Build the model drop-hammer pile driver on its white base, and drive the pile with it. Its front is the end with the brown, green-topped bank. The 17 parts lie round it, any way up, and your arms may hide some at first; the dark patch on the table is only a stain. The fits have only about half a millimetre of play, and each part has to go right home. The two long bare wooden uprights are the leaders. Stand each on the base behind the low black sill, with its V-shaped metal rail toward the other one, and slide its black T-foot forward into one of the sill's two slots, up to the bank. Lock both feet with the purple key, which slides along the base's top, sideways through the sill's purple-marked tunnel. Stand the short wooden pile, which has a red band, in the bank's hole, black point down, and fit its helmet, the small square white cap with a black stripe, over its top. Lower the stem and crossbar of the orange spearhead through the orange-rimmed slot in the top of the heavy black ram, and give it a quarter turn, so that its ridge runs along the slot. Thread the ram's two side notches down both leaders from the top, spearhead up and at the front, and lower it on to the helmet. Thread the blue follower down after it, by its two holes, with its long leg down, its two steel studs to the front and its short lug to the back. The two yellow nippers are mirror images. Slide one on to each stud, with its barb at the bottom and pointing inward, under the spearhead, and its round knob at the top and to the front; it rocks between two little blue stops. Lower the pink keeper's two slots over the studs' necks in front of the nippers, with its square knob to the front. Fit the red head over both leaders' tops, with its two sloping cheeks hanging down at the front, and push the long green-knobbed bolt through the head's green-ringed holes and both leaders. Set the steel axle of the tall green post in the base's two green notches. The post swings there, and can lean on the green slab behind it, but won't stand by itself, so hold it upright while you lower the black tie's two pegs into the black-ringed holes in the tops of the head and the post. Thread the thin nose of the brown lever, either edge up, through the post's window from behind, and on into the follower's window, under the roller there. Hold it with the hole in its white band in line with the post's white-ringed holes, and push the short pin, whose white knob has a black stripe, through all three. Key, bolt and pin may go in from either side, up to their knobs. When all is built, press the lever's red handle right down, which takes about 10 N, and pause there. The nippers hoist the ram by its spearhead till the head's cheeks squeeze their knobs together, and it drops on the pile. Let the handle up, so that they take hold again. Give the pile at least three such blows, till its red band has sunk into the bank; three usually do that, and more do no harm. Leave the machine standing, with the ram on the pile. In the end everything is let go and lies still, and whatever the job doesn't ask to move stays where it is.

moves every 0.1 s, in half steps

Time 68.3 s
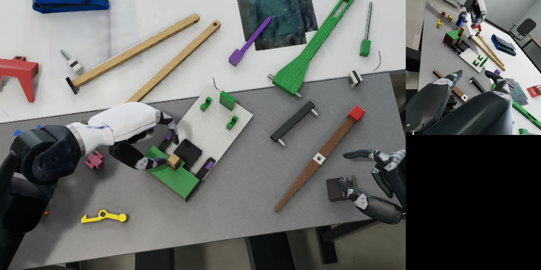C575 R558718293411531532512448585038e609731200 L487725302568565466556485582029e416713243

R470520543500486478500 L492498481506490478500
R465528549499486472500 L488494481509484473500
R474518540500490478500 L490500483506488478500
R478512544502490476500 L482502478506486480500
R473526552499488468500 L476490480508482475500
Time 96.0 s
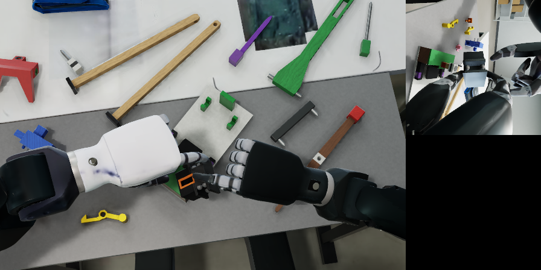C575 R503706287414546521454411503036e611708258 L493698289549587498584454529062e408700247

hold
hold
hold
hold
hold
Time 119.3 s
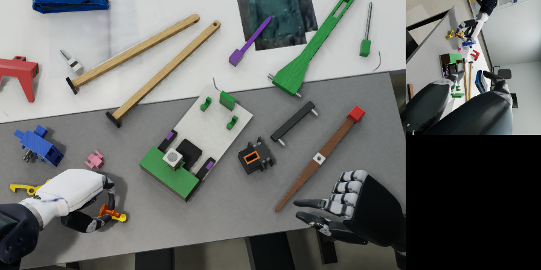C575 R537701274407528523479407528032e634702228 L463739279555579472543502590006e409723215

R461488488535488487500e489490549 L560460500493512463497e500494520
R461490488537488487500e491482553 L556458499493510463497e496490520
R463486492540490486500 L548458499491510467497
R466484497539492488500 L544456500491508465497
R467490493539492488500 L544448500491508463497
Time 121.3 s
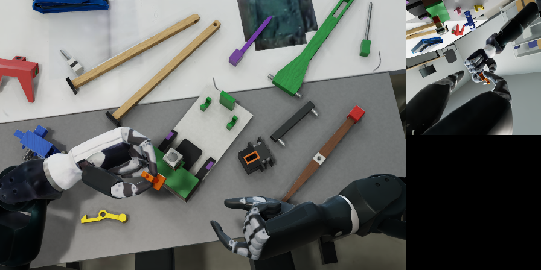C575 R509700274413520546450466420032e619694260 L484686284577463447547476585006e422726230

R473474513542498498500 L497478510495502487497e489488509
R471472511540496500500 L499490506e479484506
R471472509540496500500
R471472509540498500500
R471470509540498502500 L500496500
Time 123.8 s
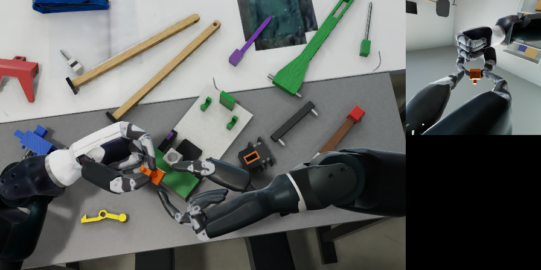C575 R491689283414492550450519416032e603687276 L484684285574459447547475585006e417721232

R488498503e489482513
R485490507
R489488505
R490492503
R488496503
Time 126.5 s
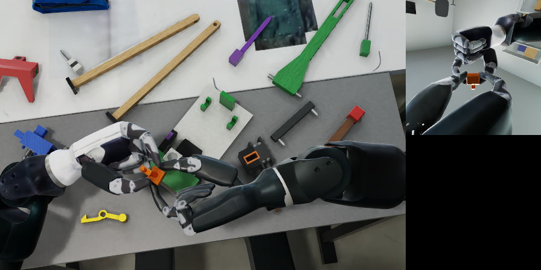C575 R486688285413493549450519416019e599684280 L484684285574459447547475585020e417721232

hold
hold
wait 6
L483510510
L466520521
L457538528499488506500
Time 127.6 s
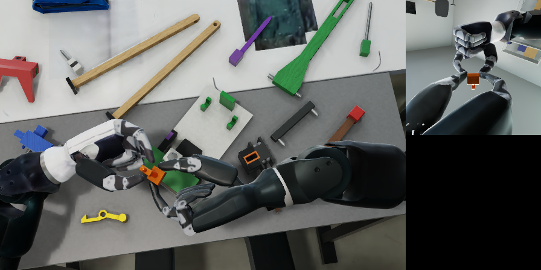C575 R486688285413493549450519416019e599684280 L480687288575459448546475585021e416721232

R502500502 L459550528501476508500
L472540517501480508500
R513506511492506499490 L481546506499478508500
R524514520484514498490 L484548498503470510500
R537524536478522498490 L479554492503464512500
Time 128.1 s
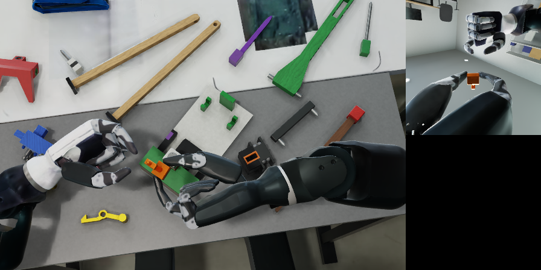C575 R489689287416496555445513417019e601684278 L475696292587466465527475593021e414723224

R548534541472526497490 L477554490503464512500
R556540543470528497490 L471550487503464512500
R558544542470530495490 L469546485503466514500
R563548540471530493490e545500470 L465542483505466515500
R563548536471528493490e543496470 L463538482505466513500e517526427
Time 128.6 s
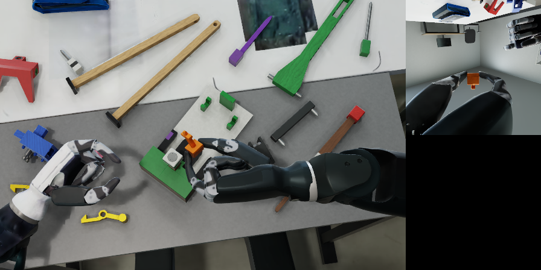C575 R500697297431514571428495431019e610686272 L467707290597479493501472596021e413727208

R544530524482518496490 L477526486501480508500e523524452
R544530518484518497490 L477520486501478506500
R552538521476522496490 L471524485505472511500
R543534516482516496490 L475520486503480508500
R545536514482518494490 L474520481501480508500
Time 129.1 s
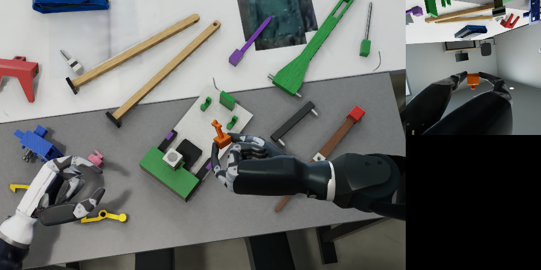C575 R510704302443528577418487445019e616686267 L461712287598486512485468594021e416731196

R555542515476522494490 L466518481505474513500
R545534512482516494490 L474514481505480511500e524512456
R549538509483518492490 L472514479503480510500e529514452
R557544509477522492490 L466512477505474513500
R548538505482516494490 L472512479503478510500
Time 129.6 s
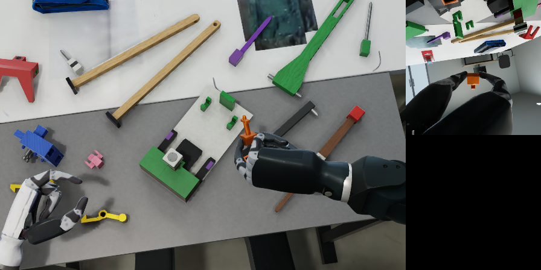C575 R521712304457544579410482461019e622685262 L454714283595495530470461587021e420732186

R552540501483516492490 L472512475503480510500
R558546499477520492490e526484476 L467508471507476515500
R550538499481516492490e522484480 L470506473505480513500
R552534499483516492490 L473504471503482510500
R559540495479520492490 L471502471507480515500e528502456
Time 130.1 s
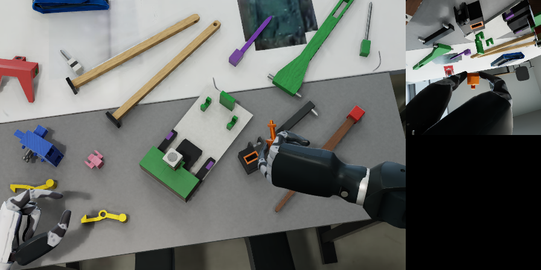C575 R532721304471559575404481478019e626683258 L446715278589503546461453579021e423732176

R553538493483518492490 L474502473505482513500e528504462
R553538487483516492490 L480502478503486508500
R560542482477518492490 L484500480503488508500
R556538485481516490490 L485498485503490508500
R556536483481516490490 L493500491502494504500
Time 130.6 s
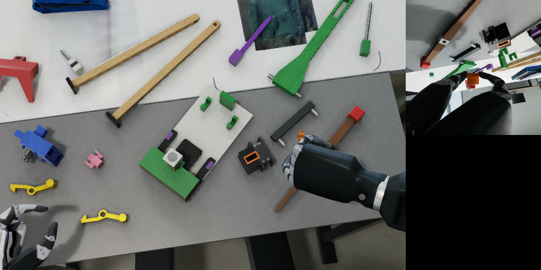C575 R544729302485572567401485495019e631681252 L442714274583507555456447573021e427732170

R559540475477516490490 L498502496
R555536475481514490490
R555538473481514490490
R555540469479516490490
R553538469479516490490
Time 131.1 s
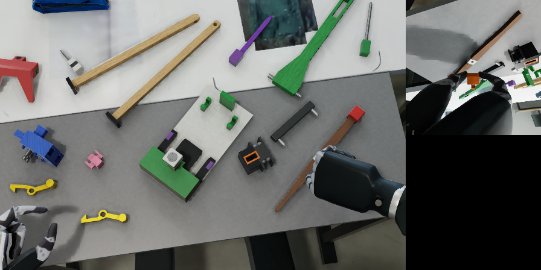C575 R556738296499584555401492510019e635679248 L442715273583507556456447572021e427732170

R543534474483512490490
R534532481489508493490
R528528485490506495490
R523526486492506497490
R517518492494504497490
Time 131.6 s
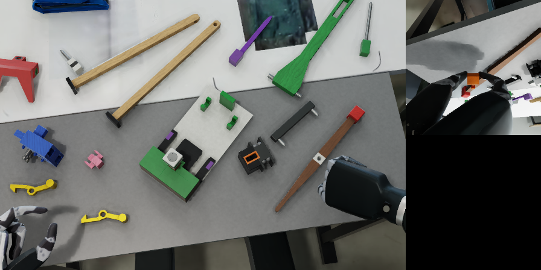C575 R562743292506588547401498516019e636678245 L442715273583508556456447572021e427732169

R509518493
R504518496
R500520496
R498520496
R494518495
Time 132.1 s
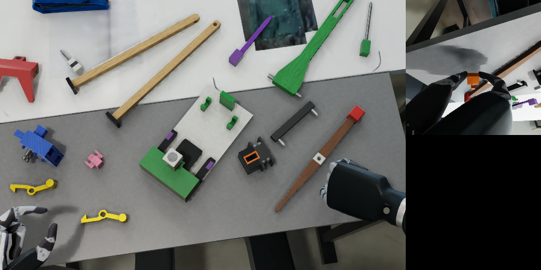C575 R564747292507589546402499518019e636679245 L442715273583508556456447572021e427732169

R496514498
R496508498
R498504498
R498504498
hold
hold
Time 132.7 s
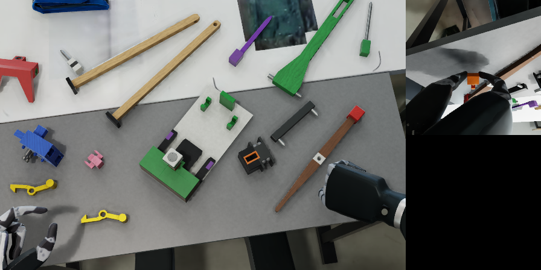C575 R563749291507589546402499517019e636681245 L442715273583508556456447572021e427732169

hold
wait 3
R500506502
R500510502
R500514500
R498516500
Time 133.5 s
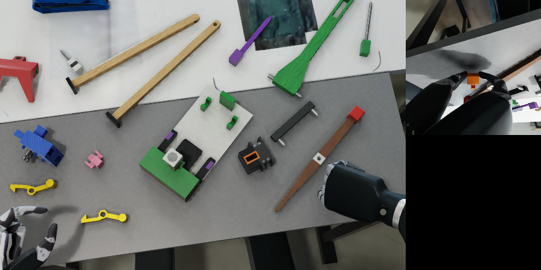C575 R563751292507589546402499517019e636682245 L442715273583508556456447572021e427732169

R498510498
R498504498
hold
hold
R500502498500500500524
R500502498500500500524
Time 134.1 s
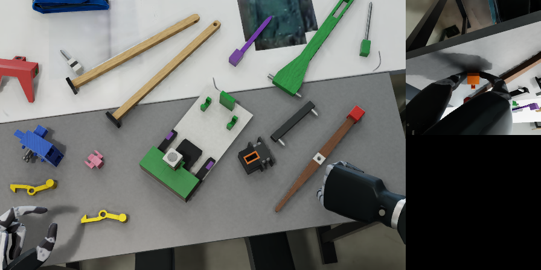C575 R563751292506588546402498517026e635683245 L442715273583508556456447572021e427732169

R498502498500500500516
R502502498498500500505
R504504498
R504502500
R504502500
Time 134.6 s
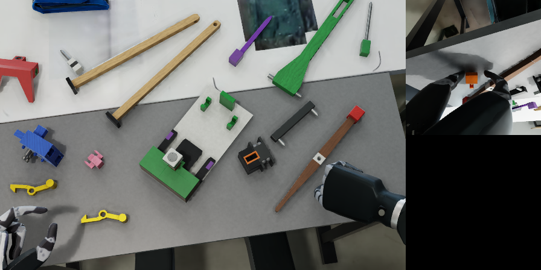C575 R563751292506588546401497517034e635682245 L442715273583508556456447572021e427732169

R504502500
R502502498
R502502500
hold
R504502500
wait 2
R500484496502500498500
R501466492
R495458493
R490458499508498503500
R485462505510498503500
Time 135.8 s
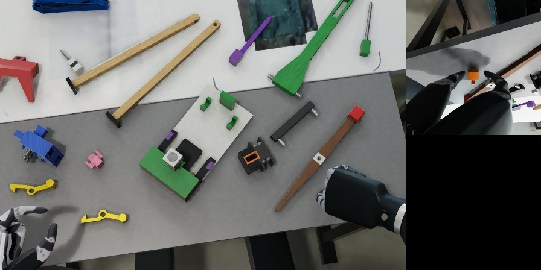C575 R563747289507589546401499517034e636680244 L442715273583508556456447572021e427732169

R485464507510496503500
R477454510514494503500
R471442511520494504500
R455428512528490505500
R445420513534486505500
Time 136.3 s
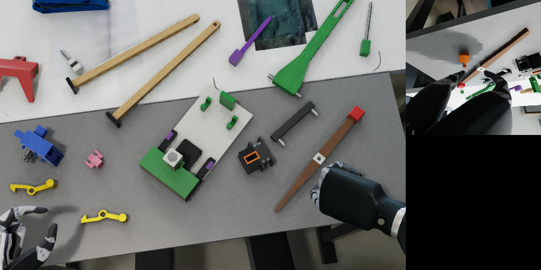C575 R558737291505581558401497512034e636679245 L442715273583508556456447572021e427732169

R448464501536486501500
R453514490536488497500
R462550472528496497500e478598482
R467556469526504498500e473610467
R479550466524512498500
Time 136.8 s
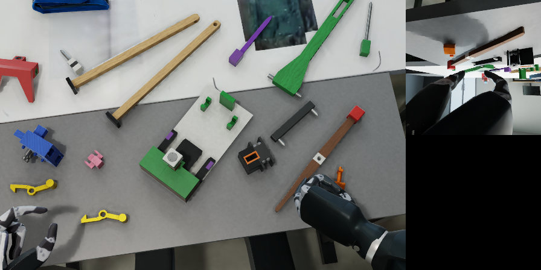C575 R552739291508555583400503508034e632693242 L442715273583508556456447572021e427732169

R485542464522516500500
R497528466520520498500
R505522466520524496500
R513514467518524496500
R517514465515524495500
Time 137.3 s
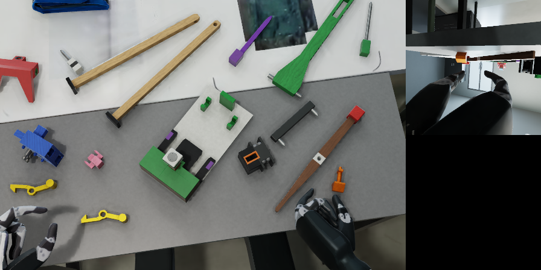C575 R556744286529534589404507529034e627710232 L442715273583508556456447572021e427732169

R510510477506516499500
R509512487502510500500
R514506501506510501500
R518506506508510499500
R510502503506508501500
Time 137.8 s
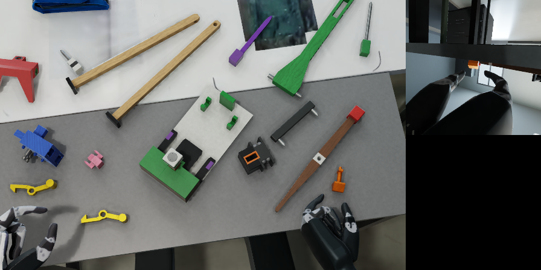C575 R560747284539529587408509538034e625714227 L442715273583508556456447572021e427732169

R503502506
R499500510
R501500514
R501500514
R502500516
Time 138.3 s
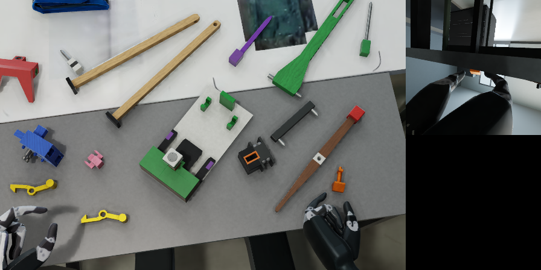C575 R562750286540529587409509539034e625715226 L442715273583508556456447572021e427732169

R501496512
R499490510
R497488508
R495488506
R495490506e501502494
R495490506
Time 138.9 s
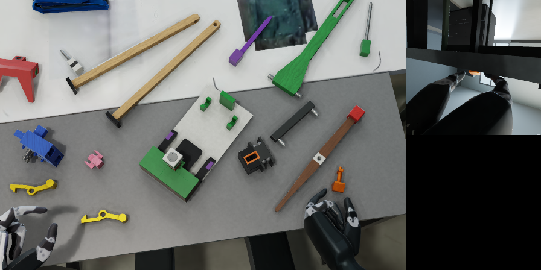C575 R562750287540528587409508540034e625715227 L442715273583508556456447572022e427732169

R498494502
hold
hold
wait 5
R497500506
R497502512
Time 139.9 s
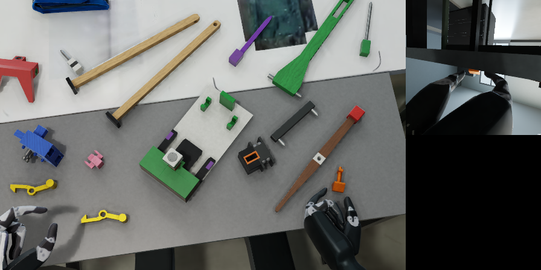C575 R562749288540529587408508540034e625715226 L442715273583508556456447572022e427732169

R499502514500502500500
R500502516
R500502516500504500500
R501502512
R501504512
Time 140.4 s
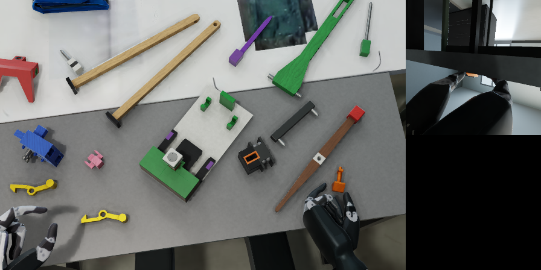C575 R562750290541529586409508541034e624715227 L442715273583508556456447572022e427732169

R505508513
R505506511e499504492
R503502508e499504490
R502506500
R500508496
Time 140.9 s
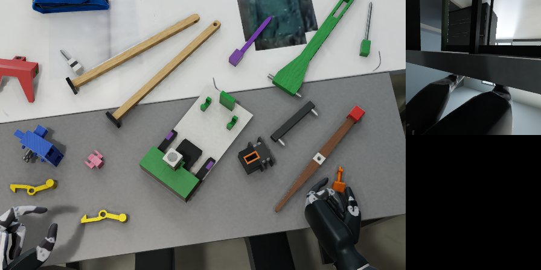C575 R563750292542528586409507542034e624716227 L442715273583508556456447572022e427732169

R500504498
hold
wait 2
R500502500498500500464
R502502500498500500464
R502500500500500500485
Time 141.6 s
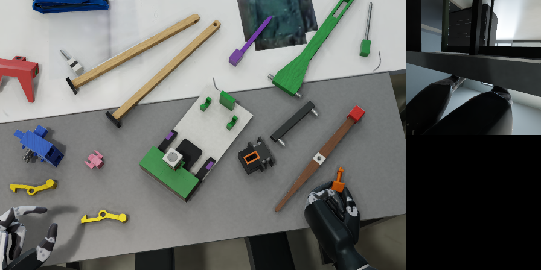C575 R563751292542529586409507542020e624716227 L442715273583508556456447572022e427732169

R502500500500500500485
R500500502500500500485
hold
R502478502
R502454502
R502442502
R501438506
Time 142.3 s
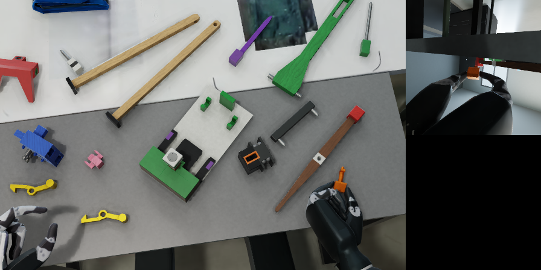C575 R563745291542531585409508541020e626714228 L442715273583508556456447572022e427732169

R501460506
R501478506
R502492504
R502496502
R502496502
R502496502
R502496500
hold
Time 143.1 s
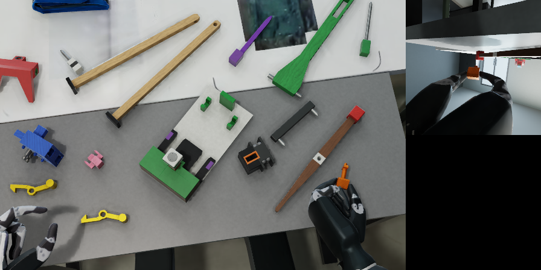C575 R563741292542530586409508541020e626712230 L442715273583508556456447572022e427732169

hold
R498500502e500500502
R487498507498496504490e497498512
R471496511493492509490e492496525
R456492518491490513490e486496539
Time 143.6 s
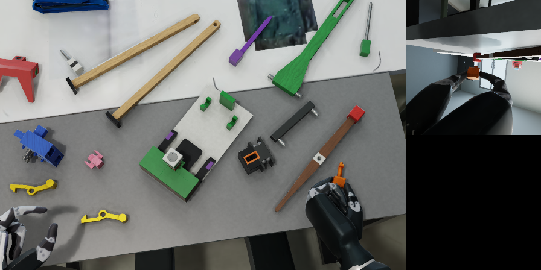C575 R561742292540533585408508540020e626712232 L442715273583508556456447572022e427732169

R440484522488488517490e481494552
R425476525486484521490e476490564
R411466524486480523490e471484572
R406458521486478523490e469478577
R400452513484476523490e464472581
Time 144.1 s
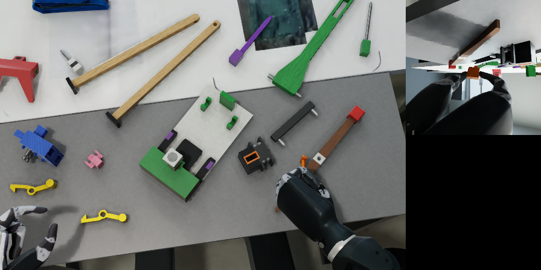C575 R544739296521555581403499526020e621708247 L442715273583508556456447572022e427732169

R399444507484474523490e462466583
R398438500484472521490e460460581
R404436493484472517490e458456578
R411436486487472515490e459454572
R417438480487474513490e462452565
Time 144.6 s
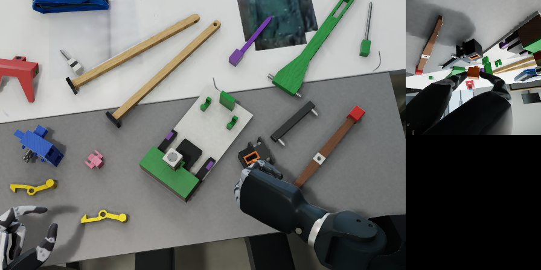C575 R525730292498570571401490507020e613700262 L442715273583508556456447572022e427732169

R430442477487476511490e463454557
R440446476489478509490e467456547
R452456479491482507490e472462540
R463466484495488506490e477470528
R477478490498492504490e484482519
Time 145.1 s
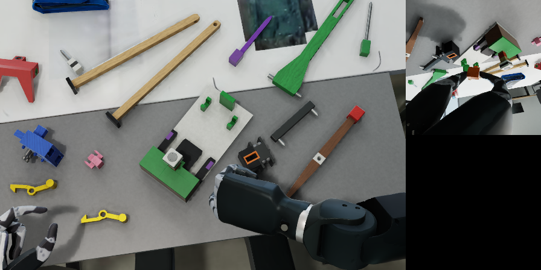C575 R513720286483578561401484493020e607691273 L442715273583508556456447572022e427732169

R486488495e491492509
R492494497
R496498498
R496500498
R496500498
R496500498
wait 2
R498500498e498500502
R497506494494500499490e498496504
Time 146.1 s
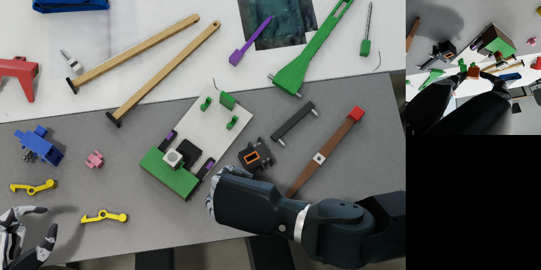C575 R512720285482578559402484491020e606689274 L442715273583508556456447572022e427732169

R495512487488496497490e493490507
R494516483484494495490e493486511
R496520482482494494490e491480513
R494524475479494492490e488474517
R496524476475496492490e484468519
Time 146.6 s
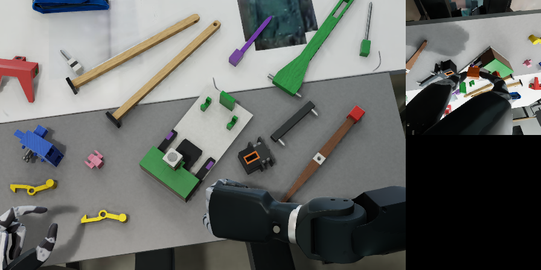C575 R511726278483589542402487489020e604685276 L442715273583508556456447572022e427732169

R494522477473496491490e482464520
R498520478469498489490e482460522
R502518480467502489490e480456522
R503514484469506489490e480452522
R505510490469510487490e478448522
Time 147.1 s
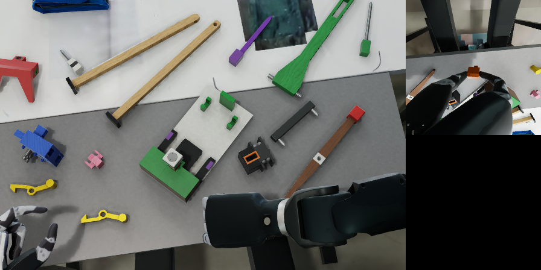C575 R512733269493599510400494493020e600676281 L442715273583508556456447572022e427732169

R504506498469514487490e476444520
R503502506469520489490e476442520
R504498516471524487490e476440516
R506494527475528488490e477438514
R505492537479532488490e475436512
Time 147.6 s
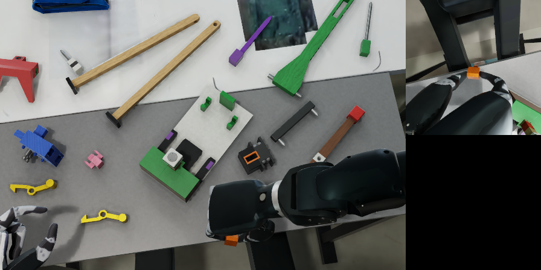C575 R514735268503597477401506514020e594664285 L442715273583508556456447572022e427732169

R504492547483536488490e475436510
R503488557487540489490e475438506
R506486565491540491490e478438504
R507484571495540491490e478440502
R509482575499542492490e478442500
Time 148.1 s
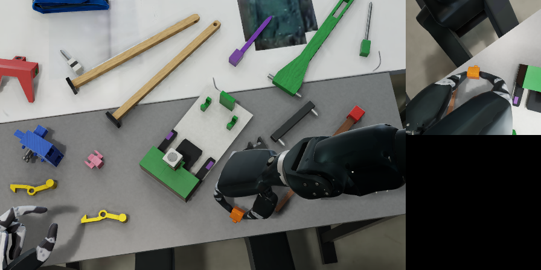C575 R517734280501592461414520547020e589651286 L442715273583508556456447572022e427732169

R511480577503542492490e480444498
R513480578505540494490e480448496
R515478576505538494490e482452494
R515476572507534495490e484456495
R516476566508530497490e487462493
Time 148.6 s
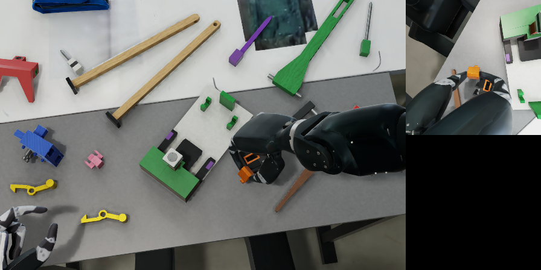C575 R520731295493592462434524571020e586641285 L442715273583508556456447572022e427732169

R515478558508526497490e489468493
R514482547506520497490e490474495
R509484535506514499490e492480495
R506490523504508498490e496488498
R503494510e498494498
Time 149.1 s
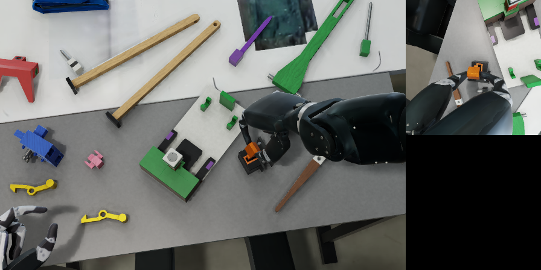C575 R523728305488594468448522582020e584636284 L442715273583508556456447572022e427732169

R502498504
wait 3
R502510500
R502518500
R502520498
R502518496e478496504
